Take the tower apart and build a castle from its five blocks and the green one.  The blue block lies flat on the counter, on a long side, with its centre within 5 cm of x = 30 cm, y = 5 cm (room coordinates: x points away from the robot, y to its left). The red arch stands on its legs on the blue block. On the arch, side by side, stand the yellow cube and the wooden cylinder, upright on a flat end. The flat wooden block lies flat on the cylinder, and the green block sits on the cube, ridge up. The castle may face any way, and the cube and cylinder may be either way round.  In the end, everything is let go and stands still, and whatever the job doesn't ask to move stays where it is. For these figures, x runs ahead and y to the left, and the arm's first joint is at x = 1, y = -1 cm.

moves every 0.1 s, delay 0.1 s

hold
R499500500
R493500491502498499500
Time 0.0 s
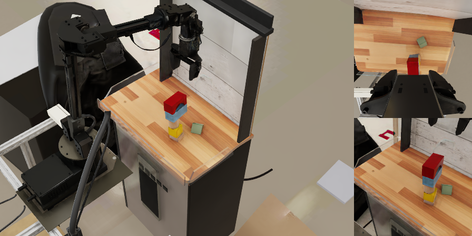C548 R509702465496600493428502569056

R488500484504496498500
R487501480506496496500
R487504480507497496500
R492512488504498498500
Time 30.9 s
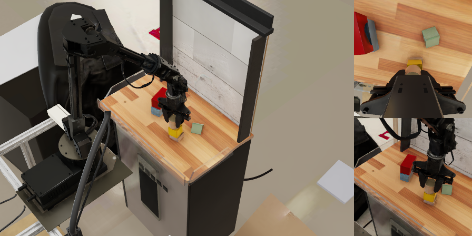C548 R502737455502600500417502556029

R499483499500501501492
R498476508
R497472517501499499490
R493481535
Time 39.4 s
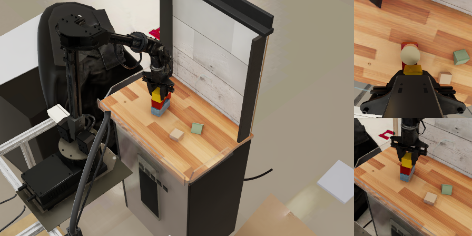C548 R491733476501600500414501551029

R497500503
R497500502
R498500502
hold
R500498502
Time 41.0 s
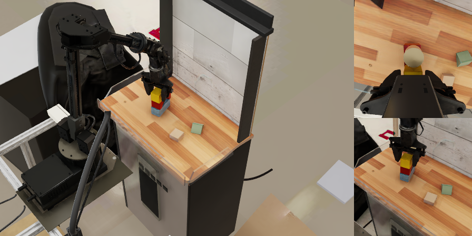C548 R490734477501600500414501551045

R500474500
R501469499
R513478495501496499500
R524489489501492499500
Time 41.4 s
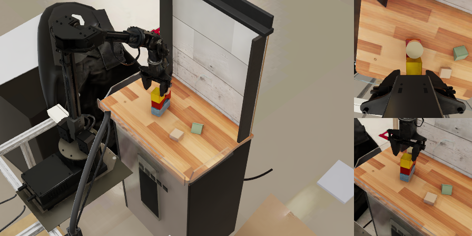C548 R490726476500600500413500549046

R538496479500488499500
R549497471499487500500
R552505468499488500500
R551512468499489500500
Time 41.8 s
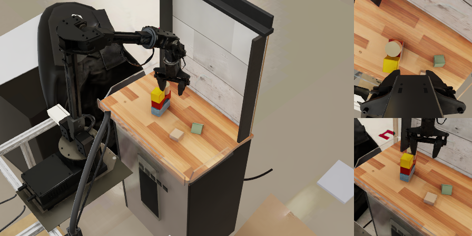C548 R506724469502600501404501528046

R539523473498492501500
R529530479498496500500
R516534487
R507532493
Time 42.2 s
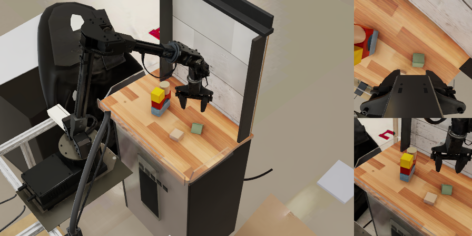C548 R517735462501600500402501521046

R502527495
R501522496
R501514495
R500509495
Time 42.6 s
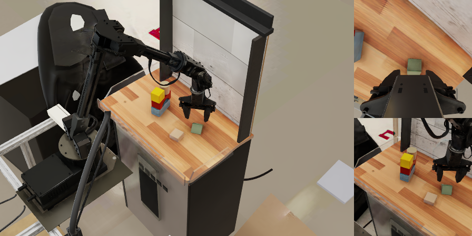C548 R518742463502600500402502520046

R501504496
R502502496
R502501497
R502500496
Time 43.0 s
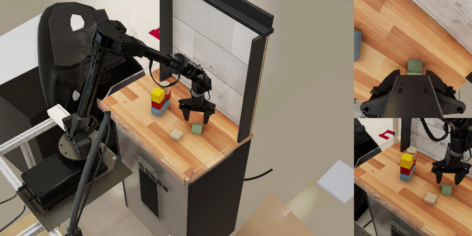C548 R518743463502600500402502520046

R502500496
R502500497
R502500497
R501500498
hold
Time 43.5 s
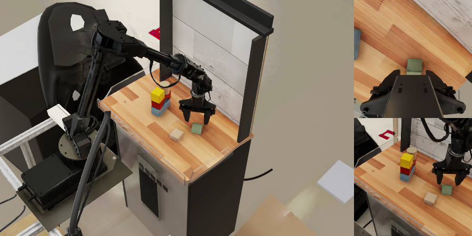C548 R518743462502600500402502520046

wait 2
R500504499
R500509499
R500513498
R499515498
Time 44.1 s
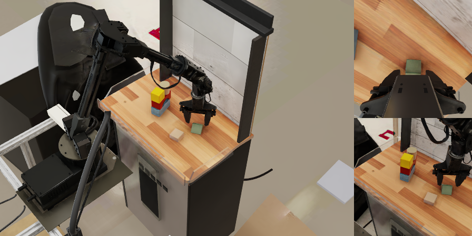C548 R519745462502600500402502520046

R499512498
R498508499
R499504500500500501474
R499501500500500500474
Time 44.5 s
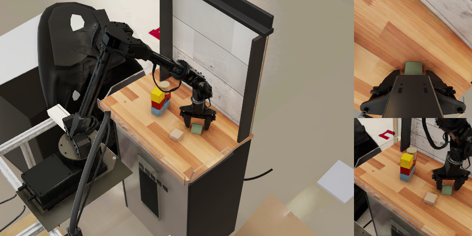C548 R519749462502600500402502519040

R500501499500500500485
R500501500501500500492
R499491500500500500492
R498480501500500501492
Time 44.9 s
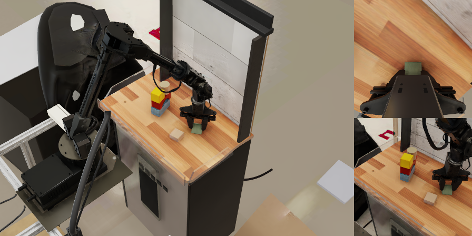C548 R519749461502600500402502518029

R489459506500488501490
R482442512501477499490
R471438521502462497490
R459443527502450498490
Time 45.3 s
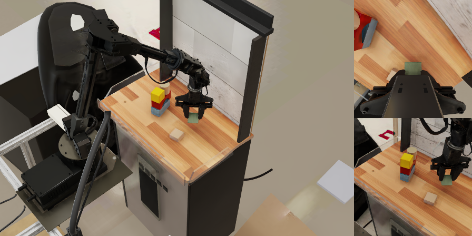C548 R513732463500600500401500490029

R452461529501446499490
R451478530501445499490
R458491524500454499490
R464497520500463500490
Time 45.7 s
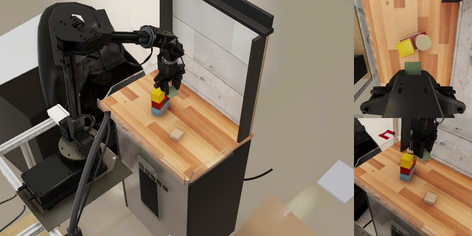C548 R495723474501600501432501426029

R478505512500479500490
R489511506500492500490
R495511503500497499490
R497508502
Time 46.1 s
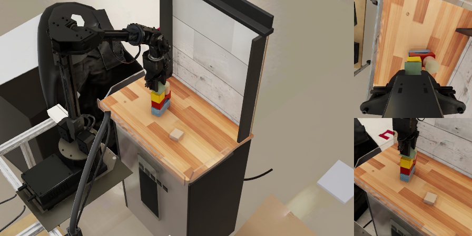C548 R491725476501600501446502416029

R497505502
R498502501
R498501501
R498500501
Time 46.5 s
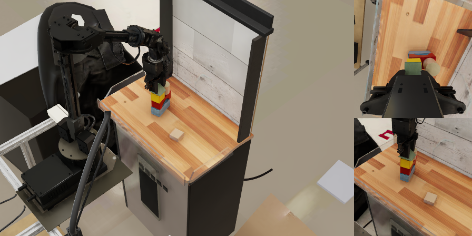C548 R490726476501600501447501415029

R498500501
R498500501
R498501501
hold
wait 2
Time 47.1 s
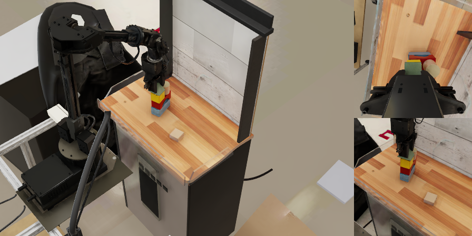C548 R490726477501600501448501415029

hold
R500503499
R500505500
R500503501
R500503500
R500501500501499500518
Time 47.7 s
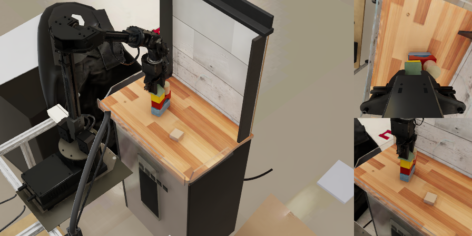C548 R490727477501600501448501415029

R500500500501500500518
R499491500500500501512
R500481500
R501477497500506500500
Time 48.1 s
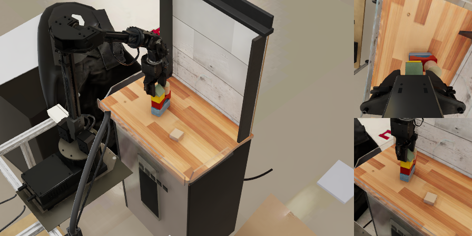C548 R489727475499600498448498415045

R505474495501512499500
R509482488501526499500
R513492483501537499500
R517498474501546500500
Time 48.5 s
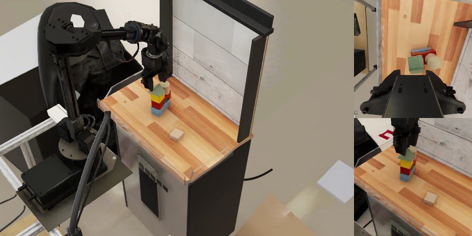C548 R491721474500600500425500434045

R519501470501553500500
R520513468501556499500
R521523468501557499500
R518532469500552501500
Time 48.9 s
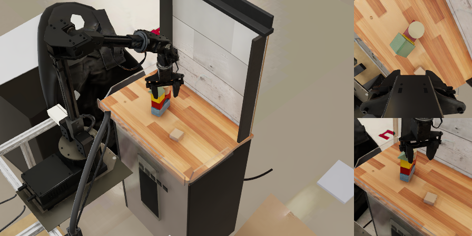C548 R498725463502600501400502505045

R517537472500546501500
R511538478500535502500
R508534482499526502500
R504527490500514501500
